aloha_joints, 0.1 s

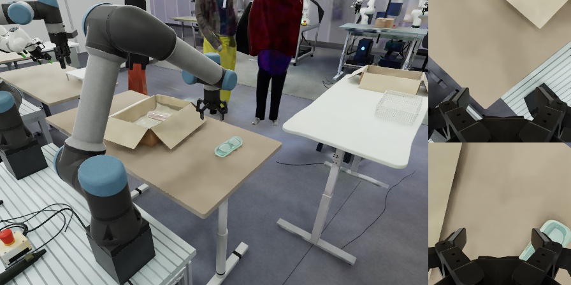R joints -180 -63 94 -122 -90 -30, 630 -281 107, 0 0 -100, 49 -87 0, 85. L joints -205 -118 117 -90 -89 17, 328 413 314, 1 2 -100, -66 -75 -2, 85. Camera -257 -999 664, 67 53 -52, 62 -78 0
[-3.577, -2.052, 2.042, -1.567, -1.551, 0.291, 1.00, -3.144, -1.098, 1.646, -2.123, -1.569, -0.519, 1.00]

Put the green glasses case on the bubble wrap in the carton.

[-3.577, -2.052, 2.042, -1.567, -1.551, 0.291, 1.00, -3.326, -1.182, 1.820, -2.205, -1.570, -0.251, 1.00]
